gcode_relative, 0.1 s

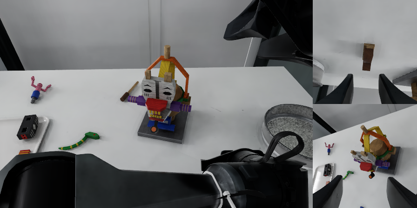R 259 -143 357, 73 38 -56, 6 -86 -50, 50. L 281 -195 62, 68 -12 -72, 8 99 -9, 30. Camera -2 -21 470, 76 1 -65, 0 -100 -1

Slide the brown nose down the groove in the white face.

T1 G91 G1 X0.0 Y0.0 Z0.0 A0.0 B0.0 C0.0 S49.9
T2 G91 G1 X0.0 Y0.0 Z0.0 A0.0 B0.3 C0.0 S29.7
